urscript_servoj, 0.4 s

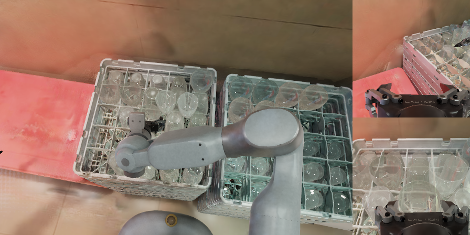R joints -144 -87 95 101 141 20 73, 495 118 806, 66 4 -75, 6 -100 0, 86. L joints 117 -38 -107 -93 -37 27 77, 297 553 944, 68 -43 -59, -50 -86 5, 101. Camera 168 -29 1667, 36 5 -93, 13 -99 0
servoj([-2.5157, -1.5215, 1.6610, 1.7704, 2.4552, 0.3427, 1.2698]) # right
rq_move(37) # right
servoj([2.0451, -0.6698, -1.8639, -1.6297, -0.6476, 0.4714, 1.3503]) # left
rq_move(0) # left

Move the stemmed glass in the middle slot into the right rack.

servoj([-2.4454, -1.5145, 1.7051, 1.8309, 2.4676, 0.3514, 1.3264]) # right
rq_move(69) # right
